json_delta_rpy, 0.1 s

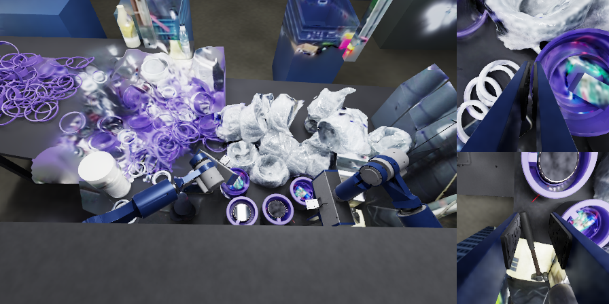R 320 -301 155, -1 9 -100, 100 4 0, 31. L 509 -12 72, 34 -25 -91, -60 -80 0, 3. Base. Head 0 60. Camera 119 -3 876, 51 -2 -86, 1 -100 3

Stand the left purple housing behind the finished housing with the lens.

{"right": {"grip": 0.36}, "left": {"position": {"x": -0.5, "y": -0.2, "z": -0.8}, "grip": 0.31}}
